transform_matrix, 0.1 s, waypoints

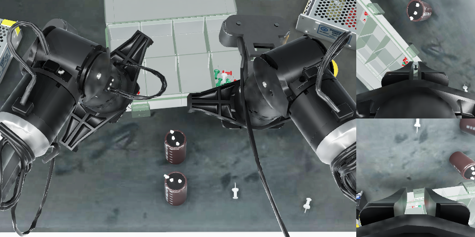R 435 -88 69, 30 14 -94, -5 99 13, 25. L 454 69 75, 35 -15 -93, -72 58 -37, 7. Camera 0 1 853, 48 -1 -88, -1 -100 0
right matrix: -0.952 -0.047 0.301 0.435 -0.005 0.990 0.140 -0.088 -0.305 0.132 -0.943 0.069; gripper: 0.025
left matrix: -0.597 -0.724 0.346 0.454 -0.797 0.584 -0.153 0.069 -0.091 -0.368 -0.926 0.075; gripper: 0.007

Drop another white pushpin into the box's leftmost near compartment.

right matrix: -0.982 0.088 0.169 0.367 0.105 0.990 0.092 -0.096 -0.159 0.108 -0.981 0.045; gripper: 0.026
left matrix: -0.569 -0.742 0.354 0.458 -0.818 0.553 -0.157 0.072 -0.079 -0.379 -0.922 0.076; gripper: 0.000
